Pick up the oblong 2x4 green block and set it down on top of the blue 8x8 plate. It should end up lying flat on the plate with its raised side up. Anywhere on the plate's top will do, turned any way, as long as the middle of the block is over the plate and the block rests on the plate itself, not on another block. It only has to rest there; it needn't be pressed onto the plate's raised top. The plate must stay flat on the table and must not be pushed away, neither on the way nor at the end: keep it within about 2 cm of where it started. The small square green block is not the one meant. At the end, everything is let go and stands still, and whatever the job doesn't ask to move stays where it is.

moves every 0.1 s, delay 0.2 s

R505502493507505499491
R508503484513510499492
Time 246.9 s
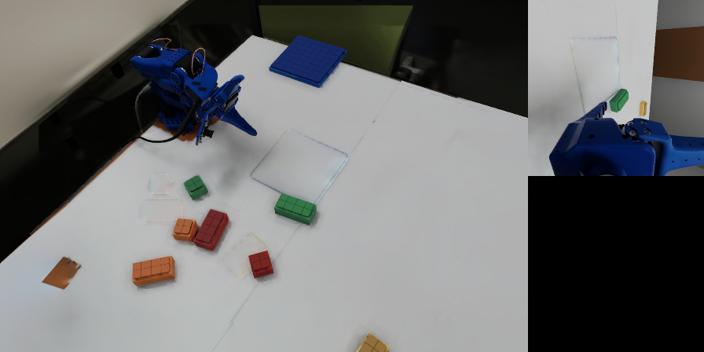C553 R479635378567551447461586534115

R509508481519513501486
R509508479520515500490
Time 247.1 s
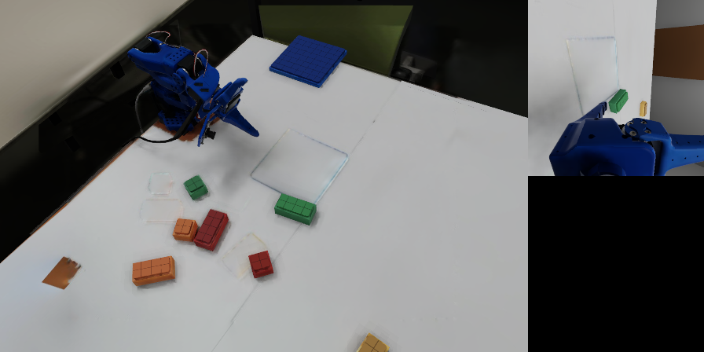C553 R481636377567553447463585537111

R508507478520516500485
R507506479518515500490
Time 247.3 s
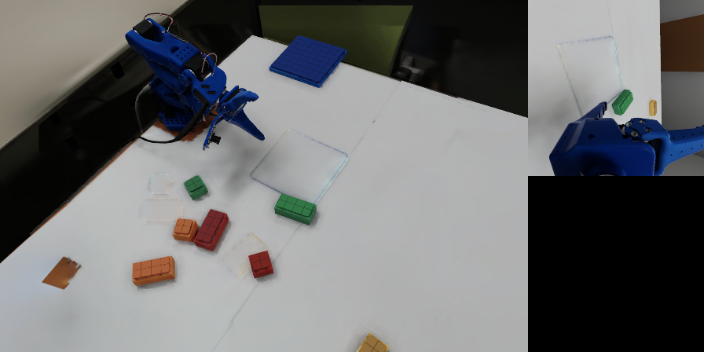C553 R483636374563559449466580550103

R507504480517515500485
R506505481516516500490
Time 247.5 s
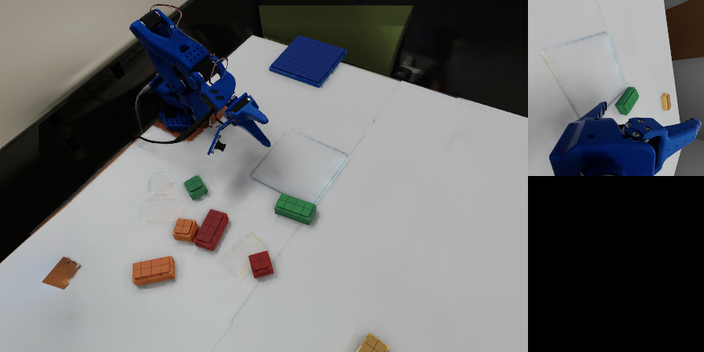C553 R485637370558565451471572563094

R505505481516516500485
R505505481516516500490
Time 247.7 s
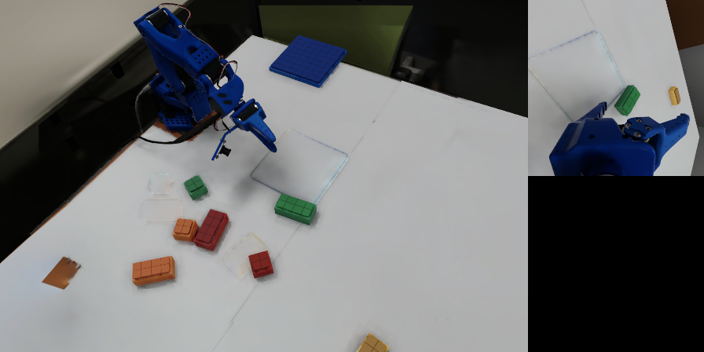C553 R488638366554570454478565573086

R505504482515517500486
R504505483515517500490
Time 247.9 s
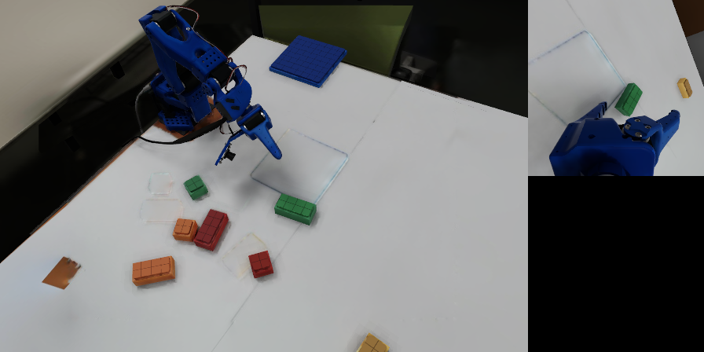C553 R489639363550575457486556581077

R503505483514517501485
R502505483514517501490
